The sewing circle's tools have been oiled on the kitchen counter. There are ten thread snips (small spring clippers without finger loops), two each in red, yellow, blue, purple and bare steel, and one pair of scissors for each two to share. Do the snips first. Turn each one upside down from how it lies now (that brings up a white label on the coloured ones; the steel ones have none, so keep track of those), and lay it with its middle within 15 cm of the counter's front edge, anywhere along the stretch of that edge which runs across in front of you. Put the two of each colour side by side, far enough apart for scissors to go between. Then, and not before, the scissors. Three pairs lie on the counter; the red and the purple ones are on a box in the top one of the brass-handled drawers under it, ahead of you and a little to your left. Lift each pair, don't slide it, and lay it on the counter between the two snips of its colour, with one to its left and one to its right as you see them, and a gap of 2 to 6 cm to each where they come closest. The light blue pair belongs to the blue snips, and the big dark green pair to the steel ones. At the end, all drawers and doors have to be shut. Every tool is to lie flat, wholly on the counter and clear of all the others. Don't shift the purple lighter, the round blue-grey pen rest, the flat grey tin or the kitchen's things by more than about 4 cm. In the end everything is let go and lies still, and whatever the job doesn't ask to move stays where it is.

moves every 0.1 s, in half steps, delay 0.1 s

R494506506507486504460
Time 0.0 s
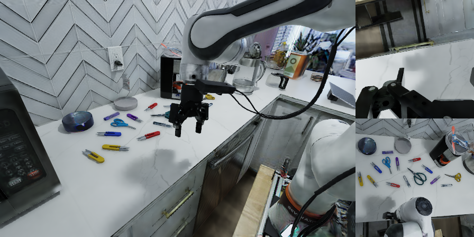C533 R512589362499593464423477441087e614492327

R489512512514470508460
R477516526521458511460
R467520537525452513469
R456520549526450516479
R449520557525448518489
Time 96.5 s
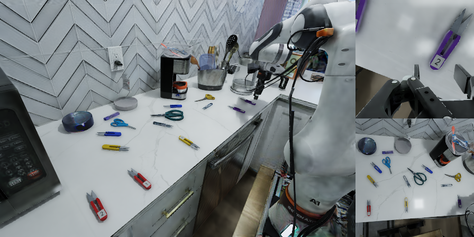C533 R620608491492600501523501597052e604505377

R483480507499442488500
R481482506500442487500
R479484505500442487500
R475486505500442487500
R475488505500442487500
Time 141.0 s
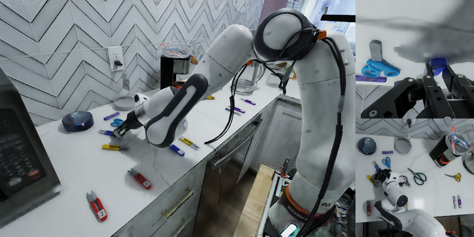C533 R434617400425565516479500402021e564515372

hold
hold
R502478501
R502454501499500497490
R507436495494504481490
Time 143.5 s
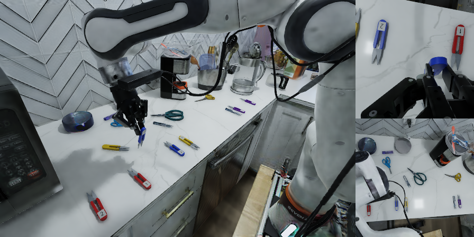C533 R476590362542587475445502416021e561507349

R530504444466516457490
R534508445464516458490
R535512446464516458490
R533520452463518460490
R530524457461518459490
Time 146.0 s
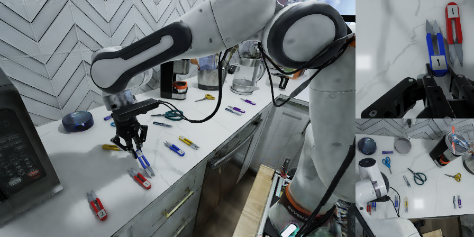C533 R469612362526593475430500428020e561507348

R521524507531496530490
R520526506524496522490
R514526508519498519490
R508526511517498516490
R506520510512498511490
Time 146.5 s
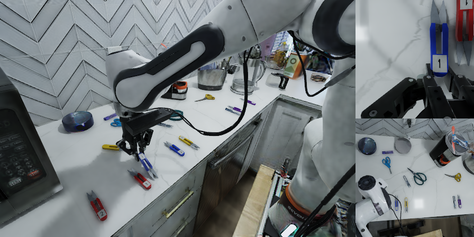C533 R471615362511599489431500428020e571500343

R505514507508496506490
R501508507507496504514
R498508508505496503514
R498508508505496503514
R497506505505498503513
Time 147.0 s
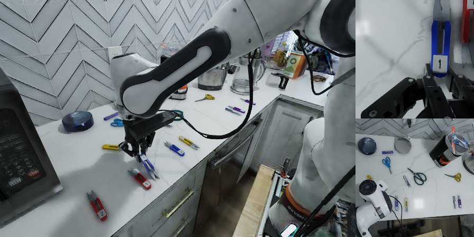C533 R472617363510599492431501427030e573499342

R496500503
R496496500
R496494498
R496494498
R499496497
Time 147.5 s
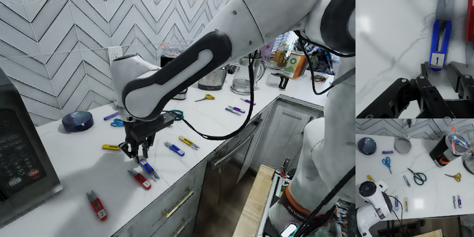C533 R472617363509599493432501427034e573499342

hold
hold
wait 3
R501484503
R501468503
R492446507505492507500
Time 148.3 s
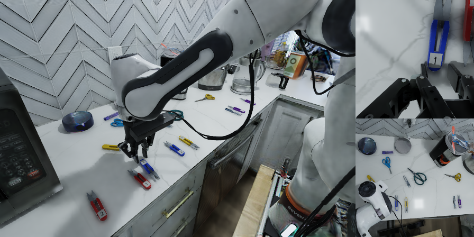C533 R471616363508599494431501427034e574498342

R484430509513484514500
R465434520518474521514
R449444527522468527514
R438464535520464531511
R436480539520464531500
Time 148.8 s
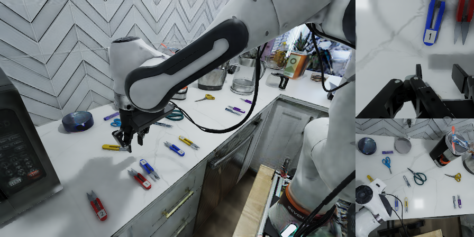C533 R464604367494600505440501420048e578497340

R437492541519462533500
R439498542519464533500
R459504535515472524500
R464508533512474520500
R463508530510476519500
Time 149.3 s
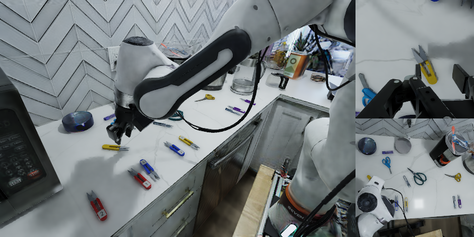C533 R452602373472595513456500410048e579497340

R463510530509478516500
R466512529508480515500
R474512523506484510500
R478514520506486510500
R479514518505486512500
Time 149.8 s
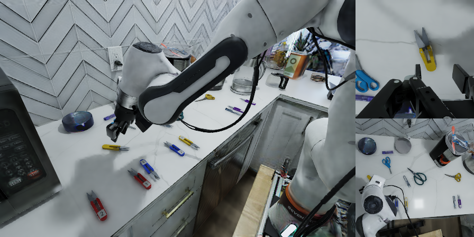C533 R448602375463592514463500407048e578497341

R478516520506484514500
R480518521506484514500
R480518521504484514500
R483516518503486511500
R486514513502490505500
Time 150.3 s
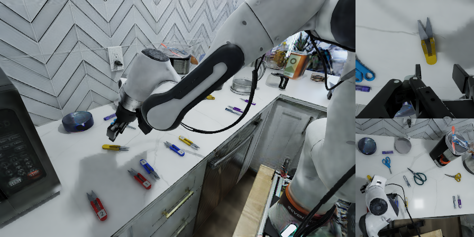C533 R445603378454588514471501404048e577497342

R491512509501494503500
R490510506
R491508504
R493508505
R493508505
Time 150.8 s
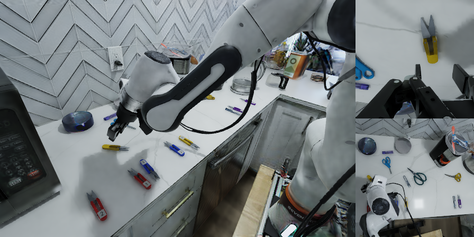C533 R445604378453587514472500404048e576498343

R493508505
R494504503
R495500502
R495496502
R496496503
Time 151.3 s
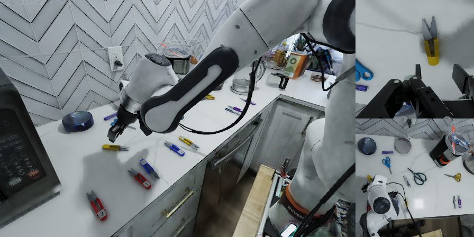C533 R444605378453587514473501404048e575498343

hold
hold
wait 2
R502522501503500515500
R502538501508500527500
R505544498506500526500
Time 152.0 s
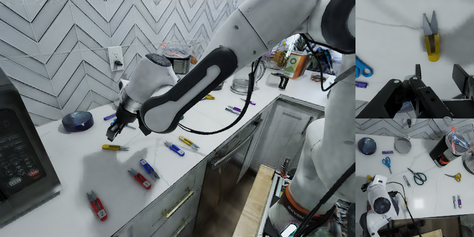C533 R442606379446583515473500404048e573499344

R514552496508500527500
R511542492506500526500
R510534490506500526500
R509530487504500522500
R509520487503500515500
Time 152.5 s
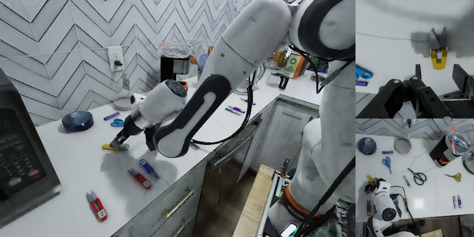C533 R443613380435573519474501404048e567502345

R508514489501502514500
R507510490501502514500
R507512490502502517500
R510512490501502514500
R510512490500502509500
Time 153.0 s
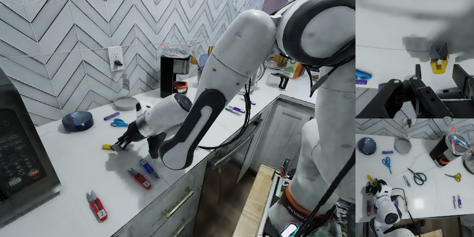C533 R443616380428567521473501404048e562505345

R507508490
R506502492
R506498492
R506496492
R506498492
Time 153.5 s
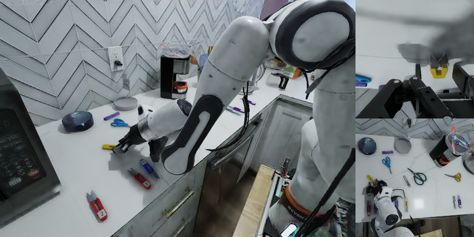C533 R443618380428566521473501404048e560507346

R507500490
R506500489
R507502490499500502460
R506500492497500501460
R506500494497500501460
R507500495497500501465
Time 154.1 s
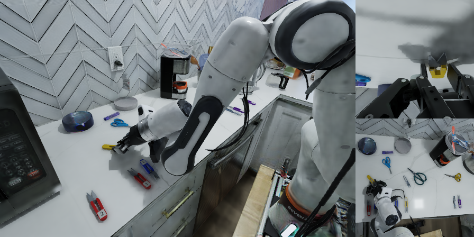C533 R443617379427565521473501404025e560507345

R507502495497500501475
R508502493497500501479
R506502492497500501479
R506502494498500499479
R506502494
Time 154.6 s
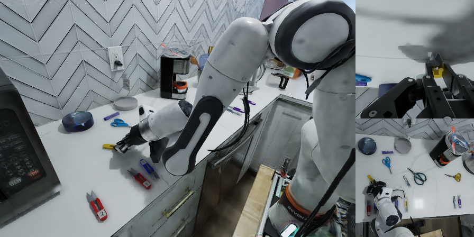C533 R444617379427565521473501404021e560507345

R503502495
R503502495
R503502495
R505502496
R504502497
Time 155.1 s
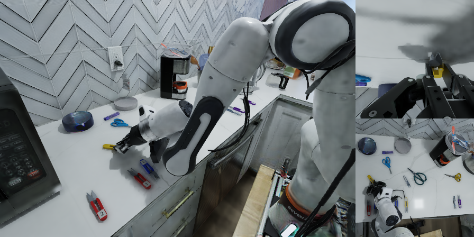C533 R444617379427565521473500404021e560507345

R504502497
hold
hold
hold
R501478503
R501454503
